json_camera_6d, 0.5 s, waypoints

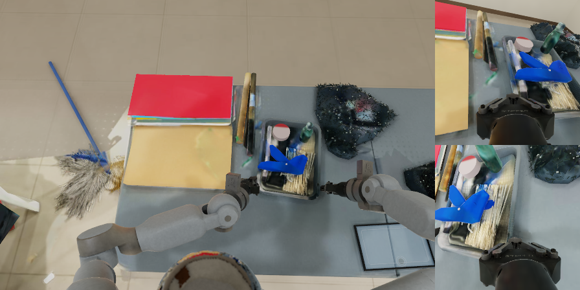R 363 153 1302, -31 8 95, 94 15 30, 0. L 137 115 1315, 41 -26 88, 91 13 -39, 0. Camera 1253, 0 -46 -89
{"right": {"position": [0.363, 0.153, 1.302], "rotation": [0.120, -0.984, 0.128, 0.942, 0.154, 0.299], "gripper": 0.000}, "left": {"position": [0.137, 0.115, 1.315], "rotation": [0.016, -0.958, -0.287, 0.912, 0.131, -0.388], "gripper": 0.000}}

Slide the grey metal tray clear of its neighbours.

{"right": {"position": [0.309, 0.233, 1.252], "rotation": [0.279, -0.954, 0.109, 0.919, 0.298, 0.256], "gripper": 0.000}, "left": {"position": [0.123, 0.176, 1.279], "rotation": [0.150, -0.945, -0.292, 0.820, 0.284, -0.497], "gripper": 0.000}}
